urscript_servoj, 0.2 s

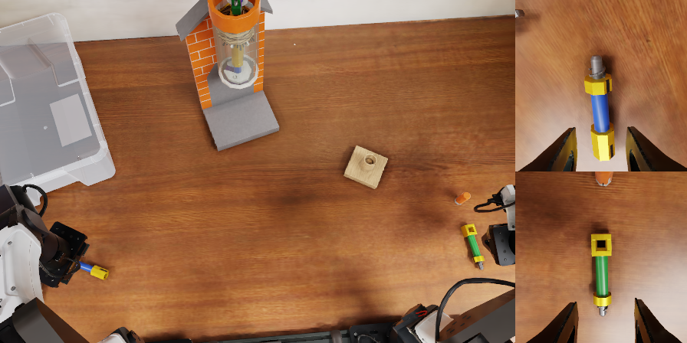R joints -58 78 50 -54 -13 -61, 165 -438 93, 26 0 -96, 7 -100 2, 35. L joints 32 81 48 -55 0 -30, 190 369 56, 0 0 -100, 88 -47 0, 32. Camera 23 29 893, 37 -3 -93, -8 -100 0
servoj([-1.0207, 1.3569, 0.8782, -0.9426, -0.2279, -1.0669]) # right
rq_move(166) # right
servoj([0.5551, 1.4212, 0.8357, -0.9512, -0.0003, -0.5186]) # left
rq_move(174) # left

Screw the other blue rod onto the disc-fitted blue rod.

servoj([-1.0183, 1.3726, 0.8826, -0.9482, -0.2277, -1.0612]) # right
rq_move(164) # right
servoj([0.5472, 1.4362, 0.7989, -0.8925, -0.0039, -0.5494]) # left
rq_move(175) # left
